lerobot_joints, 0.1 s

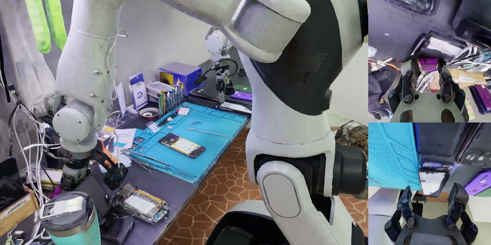R joints -141 51 111 -117 55 30 35, 254 -251 48, -22 3 -98, 9 -99 -5, 96. L joints 145 60 -79 -95 102 3 2, 388 469 27, 24 9 -97, -36 93 0, 44. Camera -136 791 549, 44 -75 -49, -87 -50 0
{"right_j1.pos": -141.2, "right_j2.pos": 50.8, "right_j3.pos": 110.6, "right_j4.pos": -116.5, "right_j5.pos": 54.6, "right_j6.pos": 29.7, "right_j7.pos": 35.0, "right_grip.pos": 80, "left_j1.pos": 145.2, "left_j2.pos": 59.8, "left_j3.pos": -79.4, "left_j4.pos": -95.3, "left_j5.pos": 101.8, "left_j6.pos": 2.6, "left_j7.pos": 2.3, "left_grip.pos": 37}

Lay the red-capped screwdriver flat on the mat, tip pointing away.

{"right_j1.pos": -139.6, "right_j2.pos": 50.3, "right_j3.pos": 110.1, "right_j4.pos": -116.8, "right_j5.pos": 52.7, "right_j6.pos": 27.3, "right_j7.pos": 35.6, "right_grip.pos": 80, "left_j1.pos": 144.1, "left_j2.pos": 60.0, "left_j3.pos": -78.9, "left_j4.pos": -96.8, "left_j5.pos": 101.9, "left_j6.pos": 2.2, "left_j7.pos": 1.6, "left_grip.pos": 28}
